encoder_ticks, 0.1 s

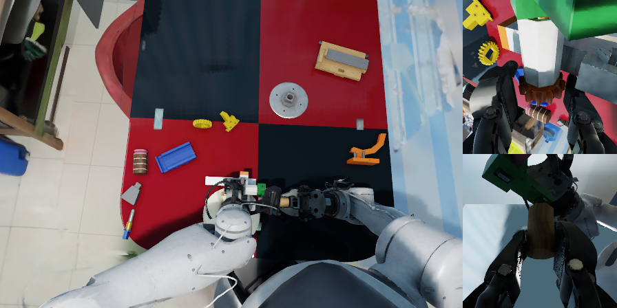R joints 44 62 -85 -111 86 31 59, 205 -171 189, 63 72 28, -74 67 -4, 26. L joints -24 -88 32 -113 38 -1 -47, 321 -92 154, 38 -33 -86, -64 58 -50, 41. Camera 253 -33 994, 17 -14 -97, -64 -77 0
2549,2748,1084,790,3023,2406,2718,26,1774,1046,2416,767,2476,2039,1512,41

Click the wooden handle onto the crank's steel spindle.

2557,2751,1079,788,3026,2407,2709,0,1774,1046,2417,769,2474,2037,1510,1
